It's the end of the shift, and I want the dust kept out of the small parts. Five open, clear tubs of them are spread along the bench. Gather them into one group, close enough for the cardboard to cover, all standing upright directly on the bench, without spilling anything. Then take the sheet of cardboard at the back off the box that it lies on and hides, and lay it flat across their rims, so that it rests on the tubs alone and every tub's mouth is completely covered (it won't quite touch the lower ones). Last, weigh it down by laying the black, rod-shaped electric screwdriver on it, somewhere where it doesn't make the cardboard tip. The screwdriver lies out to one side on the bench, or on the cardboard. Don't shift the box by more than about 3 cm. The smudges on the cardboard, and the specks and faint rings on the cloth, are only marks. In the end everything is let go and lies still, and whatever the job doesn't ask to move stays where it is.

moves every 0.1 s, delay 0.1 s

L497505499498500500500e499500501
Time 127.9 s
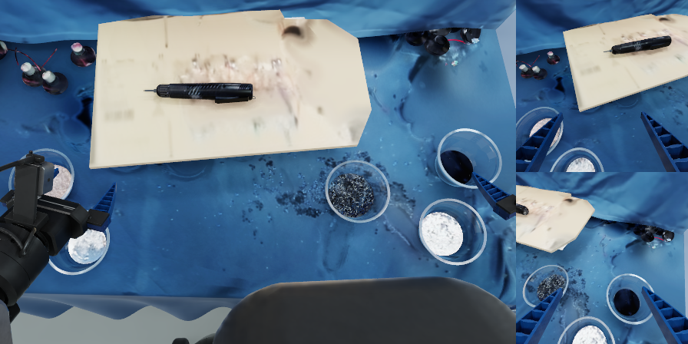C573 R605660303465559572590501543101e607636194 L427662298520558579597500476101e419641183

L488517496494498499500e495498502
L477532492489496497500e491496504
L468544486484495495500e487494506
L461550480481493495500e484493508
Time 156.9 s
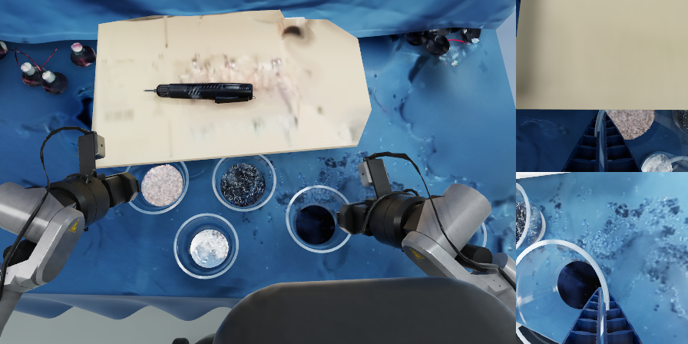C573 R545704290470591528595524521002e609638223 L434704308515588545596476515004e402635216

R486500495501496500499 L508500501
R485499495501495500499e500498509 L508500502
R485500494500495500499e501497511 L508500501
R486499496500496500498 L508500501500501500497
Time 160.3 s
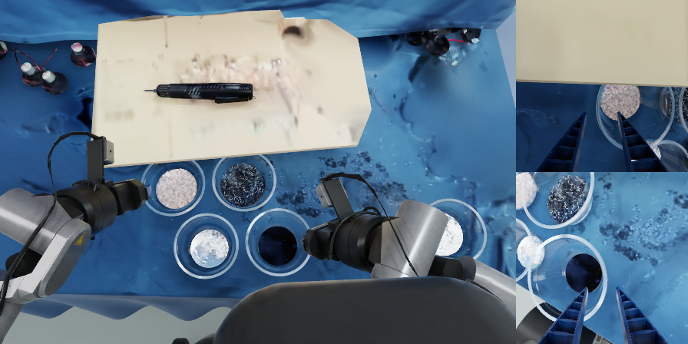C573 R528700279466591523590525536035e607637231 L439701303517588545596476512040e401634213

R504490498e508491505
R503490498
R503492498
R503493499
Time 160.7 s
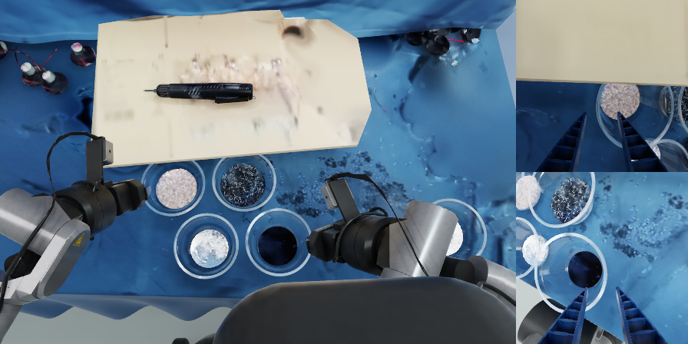C573 R530697278466591523590525536035e610635232 L439700303517588545596476512040e401634213

R503493499
R503493499
R503494499
R503495499
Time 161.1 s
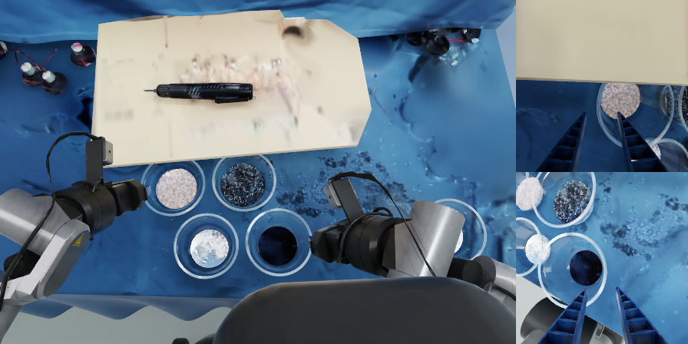C573 R531694277466591523590525536035e611633232 L439700303517588545596476512040e401634213

R502495499
R503495499
R502495499
R503496499
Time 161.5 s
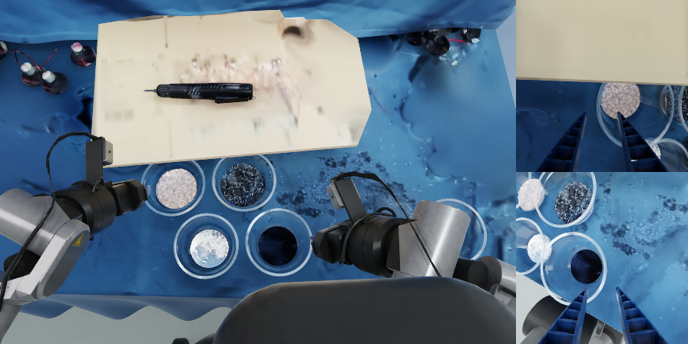C573 R531692277466591523590525536035e612632232 L439700303517588545596476512040e401634213

R502495499
R503495499
R502495499
R502495500
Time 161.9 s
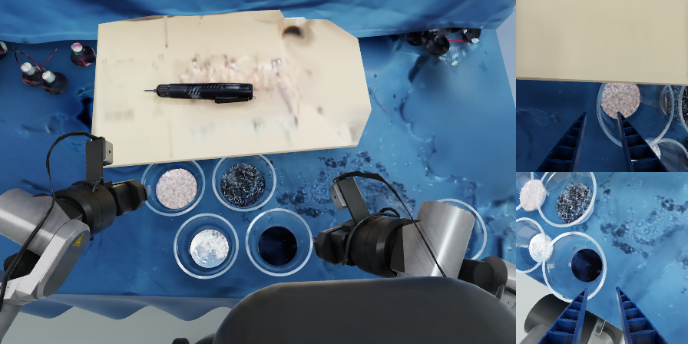C573 R532691276466591523590525536035e613631232 L439700303517588545596476512040e401634213

R502496499e504494504
R502497500e504494504
hold
hold
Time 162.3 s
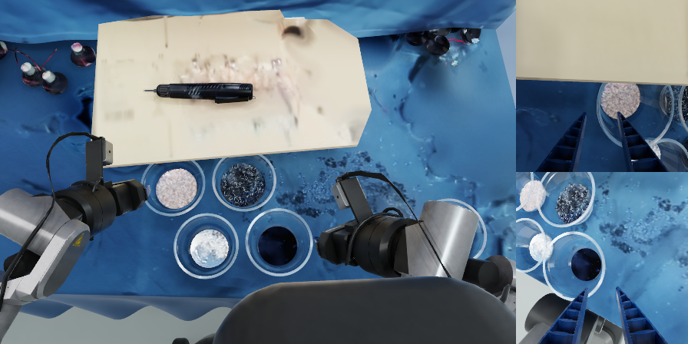C573 R533689276466591523590524536035e614630233 L439700303517588545596476512040e401634213

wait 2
R503500500 L500494502500501501506
R507500501 L501489504500502501506
R510500501 L501485506501503501500
R510500501 L501485506501503501500
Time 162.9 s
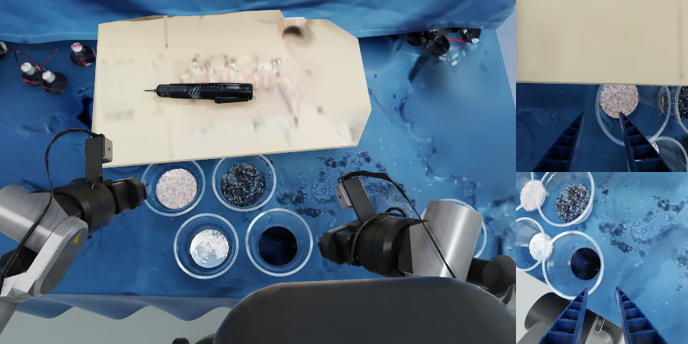C573 R534689276466591523590525536035e615628232 L439698303517588544597477510045e400633215

R510500501501501500500 L501485506501503501500
R510500501 L501485506501503501500
R511500500 L501485506501503501500
R509500500 L501487505
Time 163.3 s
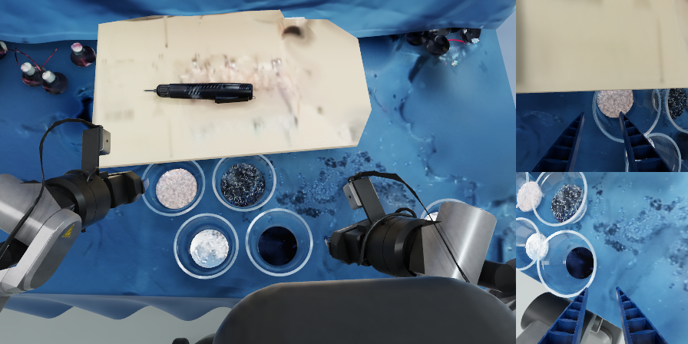C573 R538689276466591524590525536035e618625230 L440692305517588544597478507045e398631217

R508500501 L502488506501502501507
R509500501 L503487507501503502507e492487512
R510500501500501499500 L504486508501503502500e491484514
R510501501e503498491 L503487507501504502500
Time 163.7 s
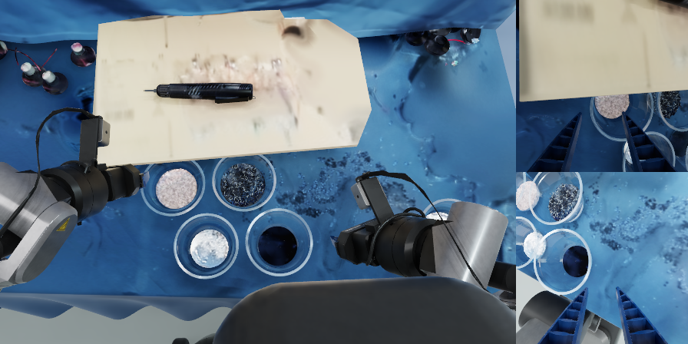C573 R541689276466591524590524536035e621622228 L440687307517588544598479504052e397627221

R509500501501501500500e503498489 L504487507500504501500
R510500500 L504486507500503501500
R511500500 L503486508501503501500
R510500501 L503487507501503501500e494484511
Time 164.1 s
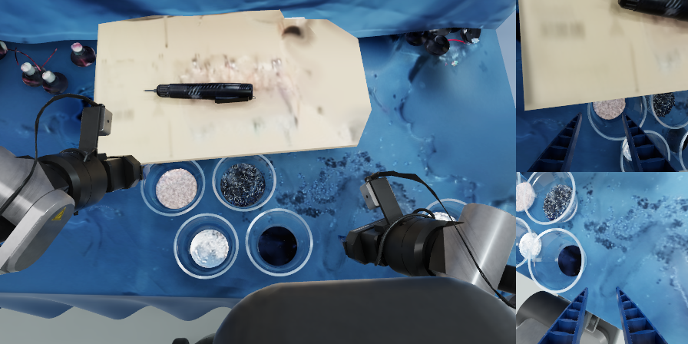C573 R544689277466591525591524535035e622620225 L442682310518588543598481499052e395624226

R512500501500501500500 L503489508501505502500e493483512
R515500501 L504492508501508503500
R517501501500502499500e506490489 L506494508502508503500
R517501501e505490489 L505494508502508503500
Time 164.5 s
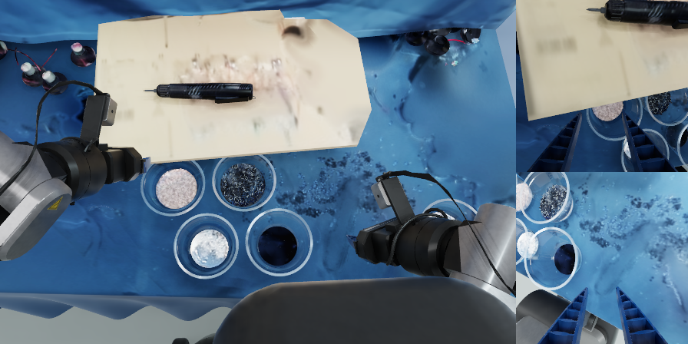C573 R549689277466591526591524534035e625615222 L443678312519588543598484491052e394619230

R514501501 L504495507501507502500e498489511
R515501501501501500500 L504495507501506502500e498487511
R516500501 L504496507501508503500
R517501500500502499500 L505497507501509503500
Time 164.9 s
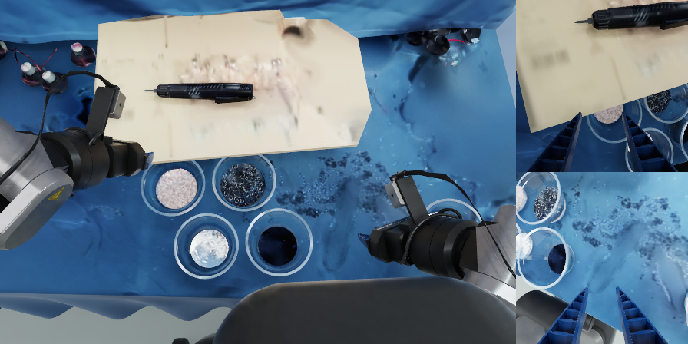C573 R554689277466590527591525533035e627611219 L445676315520588542597487480052e393616234

R517501501 L504497508501508503500
R514500500 L505498506501507502500
R515500501 L506498506501507502500
R516500501500501500500 L506498507501508502500e501493509
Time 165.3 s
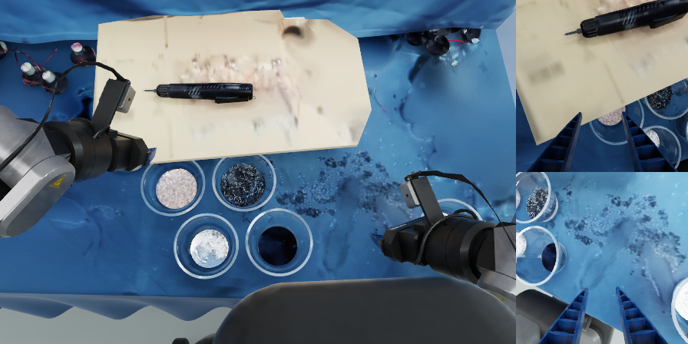C573 R560688277467590527592524532035e629605217 L446675317521589541595492469052e394614237

R517501501 L507498508502508502500e501492510
R518501500500501499500 L505498508502508503500
R515501501 L505499506501507502500
R515501501500501500500 L506499507501507502500
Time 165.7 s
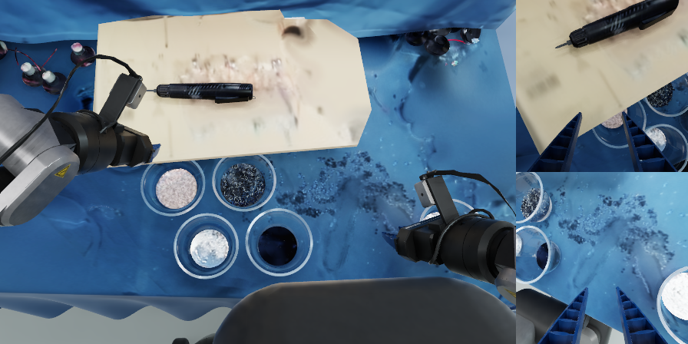C573 R566688278467590528592524531035e630598216 L449674320523589540591495459052e395613241

R515500501501502500500 L507500507501508503500
R518500500e501488494 L508499508501508502500
R517501500 L508499508501508502500
R515501500 L506500507501507502500
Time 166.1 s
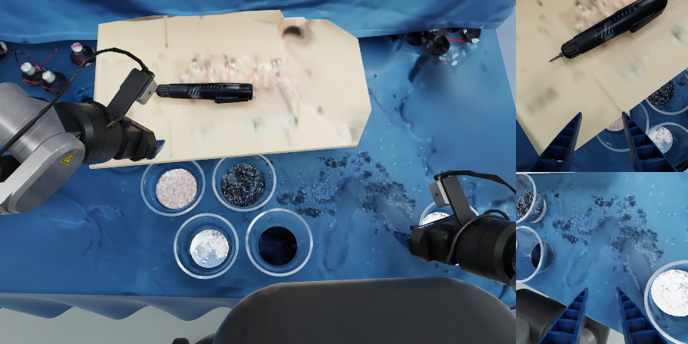C573 R571688278467590529592524530035e631593214 L451674323524589539586499449052e397612244

R515501500500501499500 L507500507501508502500e503494510
R516501500 L507500507501508503500e504493511
R517501501500501500500 L506499509501508503500
R517501501 L507499509501509503500
